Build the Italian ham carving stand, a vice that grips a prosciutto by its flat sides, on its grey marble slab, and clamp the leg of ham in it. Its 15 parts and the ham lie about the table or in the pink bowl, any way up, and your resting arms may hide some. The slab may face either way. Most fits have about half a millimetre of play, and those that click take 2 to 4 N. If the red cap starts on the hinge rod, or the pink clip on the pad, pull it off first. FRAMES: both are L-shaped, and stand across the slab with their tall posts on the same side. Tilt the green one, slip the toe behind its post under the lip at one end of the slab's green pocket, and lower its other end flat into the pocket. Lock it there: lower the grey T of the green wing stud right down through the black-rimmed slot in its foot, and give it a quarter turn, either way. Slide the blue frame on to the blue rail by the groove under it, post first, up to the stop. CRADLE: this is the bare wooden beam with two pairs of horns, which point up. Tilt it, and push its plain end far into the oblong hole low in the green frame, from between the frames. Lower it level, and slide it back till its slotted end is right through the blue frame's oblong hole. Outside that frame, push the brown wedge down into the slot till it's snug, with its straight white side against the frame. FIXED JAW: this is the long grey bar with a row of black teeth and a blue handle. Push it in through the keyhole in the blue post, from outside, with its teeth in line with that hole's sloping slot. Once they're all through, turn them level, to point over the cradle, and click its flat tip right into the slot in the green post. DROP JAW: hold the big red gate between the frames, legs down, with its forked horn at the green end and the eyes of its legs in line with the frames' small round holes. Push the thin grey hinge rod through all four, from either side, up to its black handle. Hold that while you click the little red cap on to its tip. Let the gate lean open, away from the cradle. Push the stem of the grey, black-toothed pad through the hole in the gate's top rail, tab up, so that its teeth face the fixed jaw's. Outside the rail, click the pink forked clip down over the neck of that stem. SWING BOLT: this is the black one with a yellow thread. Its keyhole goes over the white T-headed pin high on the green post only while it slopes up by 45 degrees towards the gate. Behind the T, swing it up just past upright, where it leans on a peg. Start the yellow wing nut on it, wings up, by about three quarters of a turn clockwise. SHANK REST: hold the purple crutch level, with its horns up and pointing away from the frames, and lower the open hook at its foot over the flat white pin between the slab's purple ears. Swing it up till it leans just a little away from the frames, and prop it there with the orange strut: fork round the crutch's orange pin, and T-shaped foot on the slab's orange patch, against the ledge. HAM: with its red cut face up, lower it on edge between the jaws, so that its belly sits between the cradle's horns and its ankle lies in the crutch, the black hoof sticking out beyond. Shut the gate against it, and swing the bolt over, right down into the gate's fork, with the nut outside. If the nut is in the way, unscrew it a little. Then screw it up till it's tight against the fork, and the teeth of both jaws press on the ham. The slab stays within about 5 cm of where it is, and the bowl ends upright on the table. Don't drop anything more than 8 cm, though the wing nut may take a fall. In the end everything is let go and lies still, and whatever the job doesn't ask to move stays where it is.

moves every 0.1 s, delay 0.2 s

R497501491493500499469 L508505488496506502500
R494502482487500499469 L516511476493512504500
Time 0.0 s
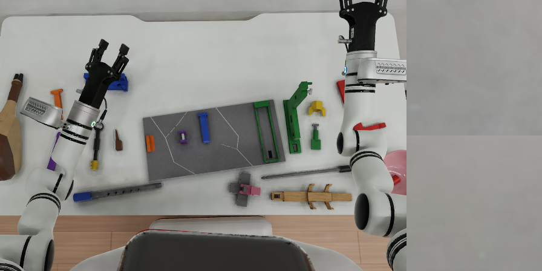C577 R582638364502472596599514502059e572625245 L450658339537488592584462461059e428627230

R496503478487501499479e495522434 L509512477494509505500
R497503473485502498495e500514439 L508512478494509505500
R497504473484502498500 L515512473493512506500
R500506480488501499500 L511511478494510505500
R499507481488501498500 L509511478494509505500
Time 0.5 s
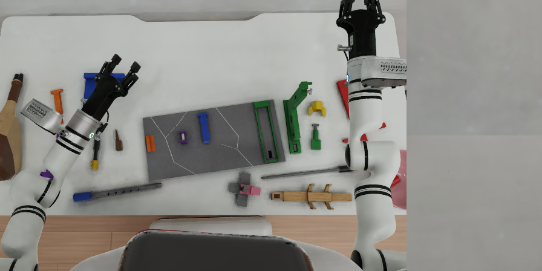C577 R578638357500490600599512501028e572632224 L458662329553499585578462450059e423627222

R498509479485500497500 L514513474493512506500
R497505482488500498500 L512511478495510505500
R500508482488500498500 L510511478494510505500
R496512479485500498500 L515512473492512505500
R497508483489500498500 L511510478495510505500
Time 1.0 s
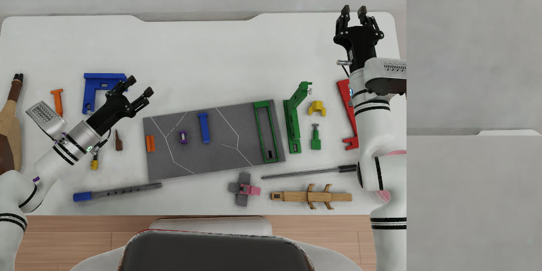C577 R576642347500513599600509498028e579631212 L465667317568513573571461441059e415624217

R497509482489500499500 L510510479495510505500
R495513479485499499500 L515512473492512505500
R495509483488499499500 L513509479494510505500
R496510483489499498500 L512509479495510505500e487489509
R493514480486498498500 L515512474493513505500
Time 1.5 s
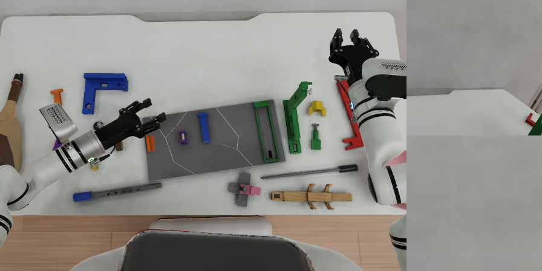C577 R574647338500535594600506497028e588628209 L473673305579526556561458433059e408619217

R494511484489498498500e515493510 L512509480495511504500
R493511484489499498500 L511508481495510505500
R493516480486499499500 L516511473493513505500
R493512484489498499500 L513509478495511504500
R494513484489498499500 L512508480495510504500
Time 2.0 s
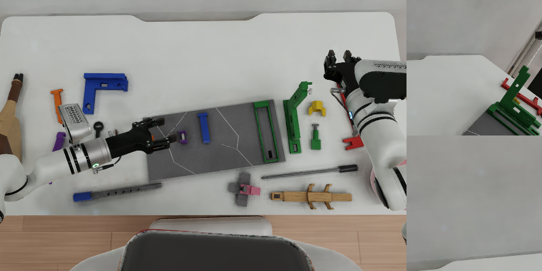C577 R571654329500555584600503498028e594625213 L480678293585538536551454427059e403615222

R493518480486498499500 L515512474493513505500
R494514484488498499500 L513509479495511504500
R494515483488498499500 L505503492498505502500
R493521479485498499500
R494515485489499499500
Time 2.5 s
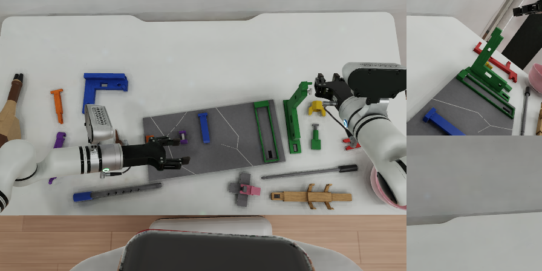C577 R568663319499572570600501500028e597623221 L487683282588545516540449424059e403613229

R495516486490499499500
R494523481487498499500
R494521482488498499500
R494520484489498499500
R493523483488498500500
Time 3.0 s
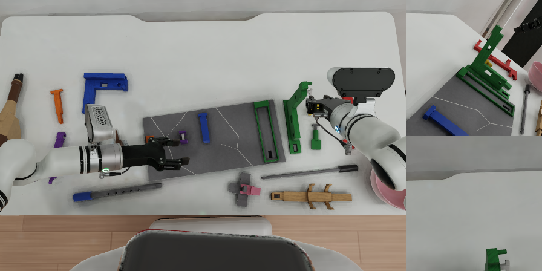C577 R566673310499585552600500502028e596622228 L487683282587546515540449424059e402612230

R492524482488498500500
R495512491493499500500
R496510493495499500500
R497511492495499500500
R496512491494499500500
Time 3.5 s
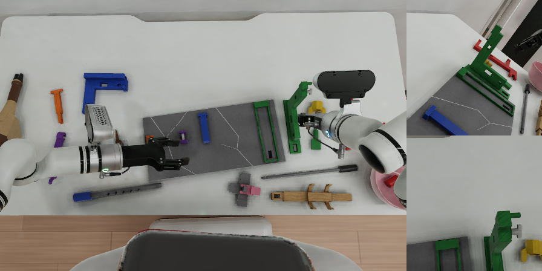C577 R563682303499593538600499505028e595622232 L487683282587546515540449424059e402612230

R496510493495499500500
R496508494496499500500
R497507494496499500500
R497506495497499500500
R497506496497499500500
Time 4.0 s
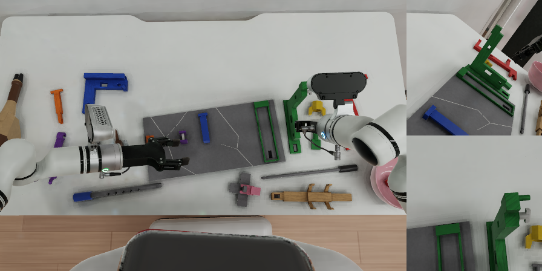C577 R563686300499595530600499506028e594622234 L487683282587546515540449424059e402612230

R497507495497499500500
R498504497
R498502498
hold
hold
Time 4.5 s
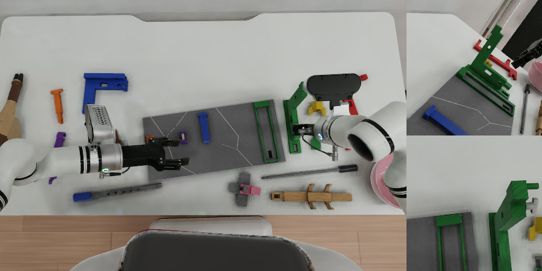C577 R562689298499597526600499507028e593622235 L487683282587546515540449424059e402612230

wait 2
R498509509
R498517519
R498521524499501501500
R499519523
R498512515
R497511510
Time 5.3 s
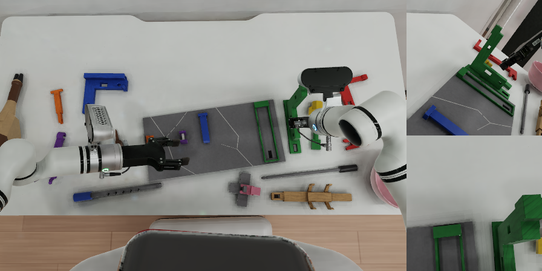C577 R562696305499597525600500507028e590622239 L487683282587546515540449424059e402612230

R498512509
R499512508
R500510507
R500507505
R500506504
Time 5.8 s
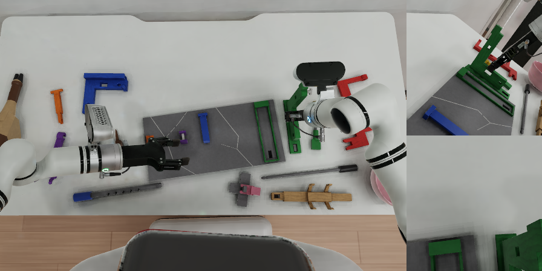C577 R561702309498597525600501506028e587622242 L487683282587546515540449424059e402612230

R499506503
R500505502
R500505502
R500506503
R499505502
